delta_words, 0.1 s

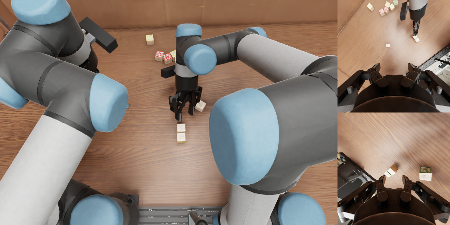R 20 841 313, -4 80 -60, 74 43 52, 53. L -213 585 299, 0 100 0, 74 0 -67, 85. Camera 916, -4 93 35, 100 4 0

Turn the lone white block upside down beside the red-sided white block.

R right 16 up 5 away 15 tipaway 5 ccw 15 tipleft 15 close 1
